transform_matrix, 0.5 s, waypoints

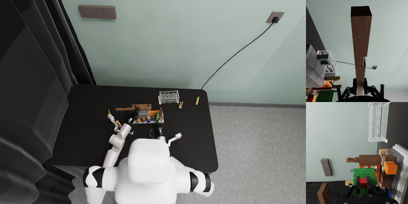R 459 -69 120, 99 10 1, 1 0 -100, 14. L 473 82 238, 91 -42 1, -1 0 100, 14. Camera -137 -11 1309, 53 0 -85, 3 -100 3
right matrix: 0.104 0.009 0.994 0.459 -0.995 -0.003 0.104 -0.069 0.004 -1.000 0.009 0.120; gripper: 0.014
left matrix: 0.421 -0.012 0.907 0.473 0.907 -0.004 -0.421 0.082 0.009 1.000 0.009 0.238; gripper: 0.014

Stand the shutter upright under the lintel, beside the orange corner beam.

right matrix: 0.103 0.002 0.995 0.460 -0.995 0.001 0.103 -0.069 -0.001 -1.000 0.002 0.114; gripper: 0.012
left matrix: 0.421 -0.014 0.907 0.473 0.907 -0.004 -0.421 0.082 0.010 1.000 0.011 0.238; gripper: 0.000
